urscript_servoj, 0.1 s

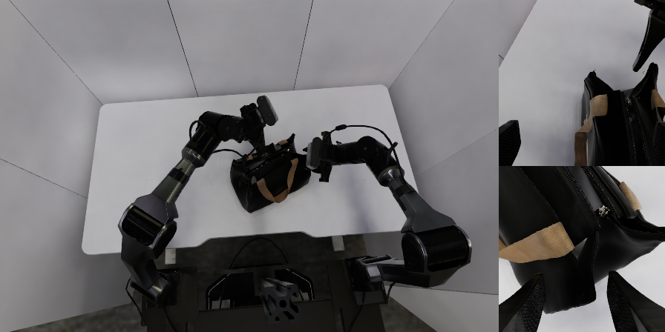R joints 4 89 -57 40 47 -102, 330 -157 185, 27 54 -80, 96 -15 22, 48. L joints -36 108 -104 -23 53 47, 386 -41 270, 28 -60 -75, -95 -31 -11, 100. Camera 10 29 991, 36 -1 -93, -6 -100 -1
servoj([0.0641, 1.5523, -1.0007, 0.7062, 0.8235, -1.7827]) # right
rq_move(133) # right
servoj([-0.6196, 1.8920, -1.8087, -0.4083, 0.9175, 0.8268]) # left
rq_move(1) # left

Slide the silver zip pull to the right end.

servoj([0.0356, 1.5199, -0.9988, 0.7194, 0.8600, -1.7648]) # right
rq_move(103) # right
